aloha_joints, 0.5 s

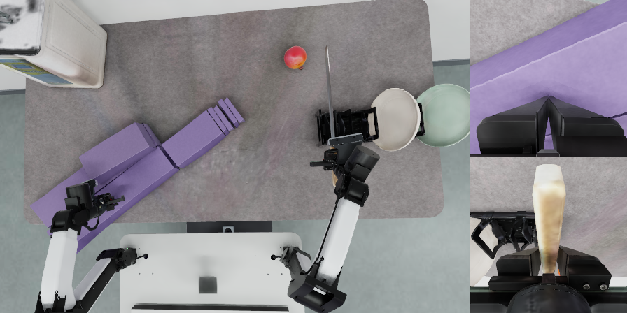R joints -27 90 69 -42 -14 -25, 352 -430 132, 50 2 -86, -3 100 1, 19. L joints 7 69 46 -56 -1 -5, 217 326 72, 17 3 -98, -21 98 -1, 0. Camera 282 -216 1059, 7 10 -99, -3 -99 -10
[0.116, 1.203, 0.796, -0.971, -0.022, -0.092, 0.00, -0.469, 1.571, 1.197, -0.730, -0.252, -0.440, 0.21]

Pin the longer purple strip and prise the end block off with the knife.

[0.118, 1.212, 0.791, -0.963, -0.024, -0.085, 0.00, -0.465, 1.567, 1.194, -0.725, -0.256, -0.442, 0.00]
